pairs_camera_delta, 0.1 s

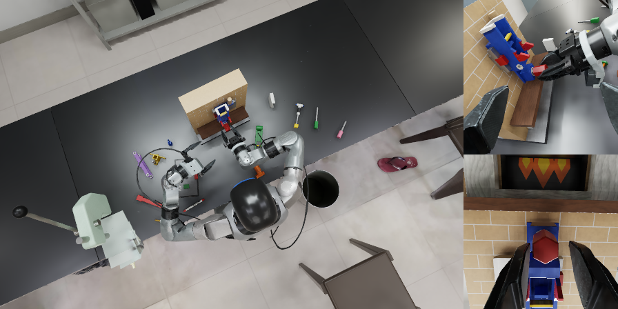R -20 -105 1118, -46 -77 44, -87 48 -7, 34. L -97 -9 1019, 71 -61 35, 56 79 24, 81. Camera 1189, -1 -22 -98

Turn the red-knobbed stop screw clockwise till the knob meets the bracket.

R: position x=+4 y=-4 z=+2 rotation rx=+0.9 ry=+2.2 rz=+0.6 grip=-9 | L: rotation rx=+0.1 ry=+0.0 rz=+0.0 grip=+1
